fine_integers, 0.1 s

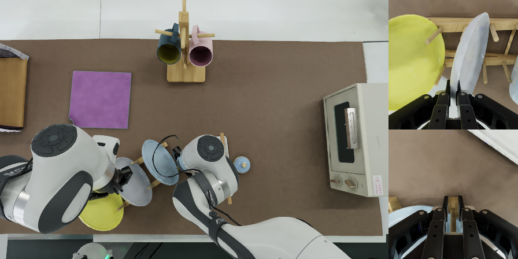R 402 26 22, -18 25 -95, -83 -56 0, 18. L 342 207 200, -39 -1 -92, 52 -82 -21, 10. Camera 450 -19 875, 11 -1 -99, 0 -100 1
40235,2625,2226,-26294,13878,4133,1794,34180,20680,20037,-28435,-8832,5754,994

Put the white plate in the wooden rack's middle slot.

40233,2626,2227,-26292,13886,4161,0,34368,20703,20209,-28407,-8936,5747,4969
